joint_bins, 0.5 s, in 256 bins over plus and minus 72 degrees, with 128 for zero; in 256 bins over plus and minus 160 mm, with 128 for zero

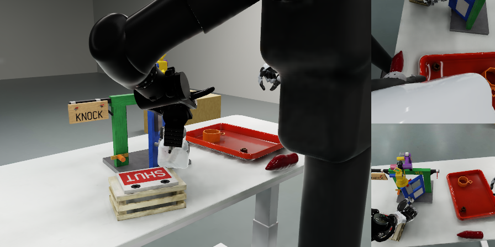R joints 17 -73 52 112 -73 13 -12, 350 -262 216, -1 65 -76, 100 1 0, 22, tips -29 106 192, -37 160 215, -42 112 160, -63 117 152, -84 123 145. L joints -41 29 -6 -91 -69 22 -25, 410 122 90, 93 -36 1, 1 2 -100, 20, tips 23 121 188, 24 179 198, 32 129 148, 54 134 141, 75 138 136. Camera -334 658 391, 74 -62 -25, -64 -77 0

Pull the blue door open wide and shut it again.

128 128 128 128 128 128 128 72 128 127 128 128 128 128 128 128 128 128 128 128 128 128 128 129 125 128 126 127 129 122 33 128 128 128 128 128 128 128 128 128 128 128 128 128 128 128
